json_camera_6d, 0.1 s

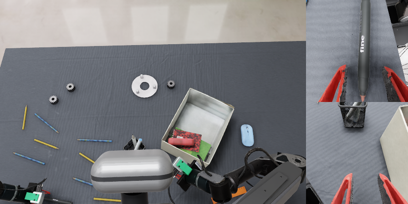R 100 272 1010, -50 -4 87, 62 -72 32, 30. L -467 419 1108, 56 43 70, -15 89 -42, 40. Camera 1208, 0 -43 -90
{"right": {"position": [0.100, 0.272, 1.010], "rotation": [-0.606, -0.698, -0.382, 0.619, -0.715, 0.324], "gripper": 0.030}, "left": {"position": [-0.467, 0.419, 1.108], "rotation": [0.811, -0.128, -0.571, -0.155, 0.894, -0.420], "gripper": 0.040}}

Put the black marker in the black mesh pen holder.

{"right": {"position": [0.100, 0.272, 1.011], "rotation": [-0.606, -0.699, -0.381, 0.620, -0.714, 0.325], "gripper": 0.030}, "left": {"position": [-0.463, 0.425, 1.121], "rotation": [0.804, -0.125, -0.581, -0.165, 0.893, -0.420], "gripper": 0.041}}
